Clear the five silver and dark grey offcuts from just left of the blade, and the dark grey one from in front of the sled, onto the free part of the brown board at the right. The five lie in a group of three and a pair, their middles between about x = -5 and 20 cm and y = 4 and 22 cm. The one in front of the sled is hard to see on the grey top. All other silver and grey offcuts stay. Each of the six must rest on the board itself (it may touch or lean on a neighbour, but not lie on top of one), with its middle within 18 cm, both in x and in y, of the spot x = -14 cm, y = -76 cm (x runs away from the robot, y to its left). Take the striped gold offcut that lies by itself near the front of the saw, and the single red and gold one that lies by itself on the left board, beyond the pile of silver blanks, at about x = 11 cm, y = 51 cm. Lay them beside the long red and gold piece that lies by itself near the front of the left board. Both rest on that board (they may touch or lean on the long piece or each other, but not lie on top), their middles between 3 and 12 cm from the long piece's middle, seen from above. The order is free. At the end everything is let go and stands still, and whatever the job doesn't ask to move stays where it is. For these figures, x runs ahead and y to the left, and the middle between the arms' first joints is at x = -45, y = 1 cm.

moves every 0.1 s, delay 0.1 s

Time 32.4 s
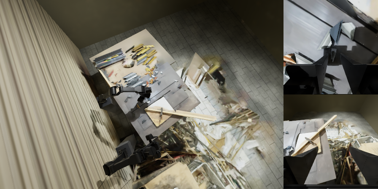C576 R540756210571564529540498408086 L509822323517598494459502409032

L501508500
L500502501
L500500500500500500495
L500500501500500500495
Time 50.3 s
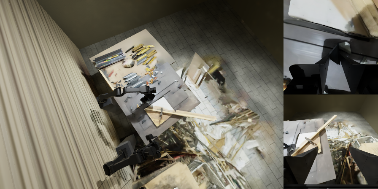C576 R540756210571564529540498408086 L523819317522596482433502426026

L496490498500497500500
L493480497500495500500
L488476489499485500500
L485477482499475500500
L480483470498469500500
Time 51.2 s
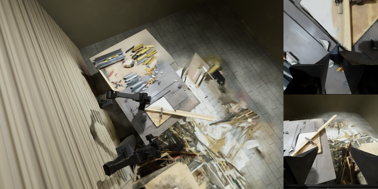C576 R540756210571564529540498408086 L508807295529596496485500401026

L470506446498473500500
L477512458498470501500
L484515469498469501500
L491520481499473500500
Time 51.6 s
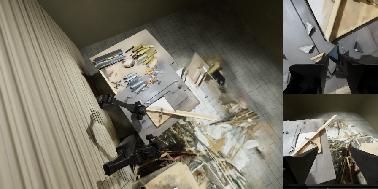C576 R540756210571564529540498408086 L499810277529596506525498403026

L494524486499478500500
L498524492500488501500
L500522496500495501500
L501519498
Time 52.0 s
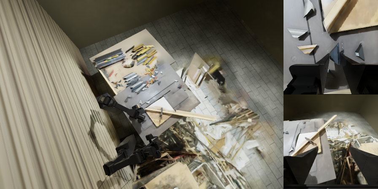C576 R540756210571564529540498408086 L498819273527596511543498410026

L501518500
L501511500
L500504500
L500500500500500500515
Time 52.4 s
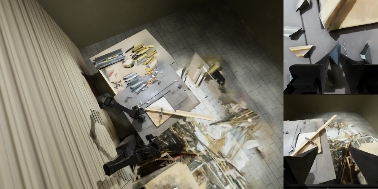C576 R540756210571564529540498408086 L498824272527596511543498410026

L500500500500500500515
L500501500500500500509
hold
hold
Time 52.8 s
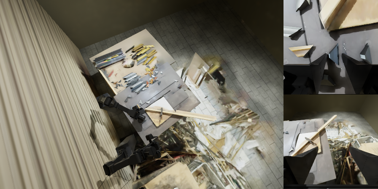C576 R540756210571564529540498408086 L498824273527596511543498410040

hold
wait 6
L497489501
L494476501
L494475503501507501500
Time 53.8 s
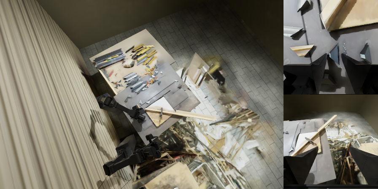C576 R540756210571564529540498408086 L497820273526596511543499410040

L495481505502515502500
L496489507503524504500
L496492507503529505500
L496494509503531506500
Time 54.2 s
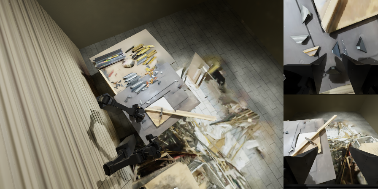C576 R540756210571564529540498408086 L495815275524597506515503401040

L496493511504531506500
L497493513504531506500
L496493513503531505500
L496493515503531506500
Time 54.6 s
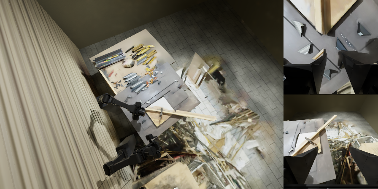C576 R540756210571564529540498408086 L493813280517599502472507404040

L496493517503531506500
L497494516503531506500
L497495515503531506500
L498497512503529506500
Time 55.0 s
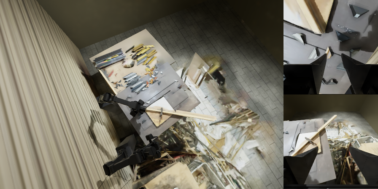C576 R540756210571564529540498408086 L492810287508600500434505425040

L498499509502527505500
L499505507501517503500
L500509506501508501500
L499508503
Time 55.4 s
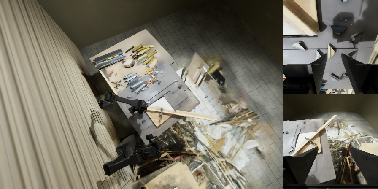C576 R540756210571564529540498408086 L491812290503600501417502445040

L500502502
hold
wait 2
L500507505500501500500
L499514510500502500500
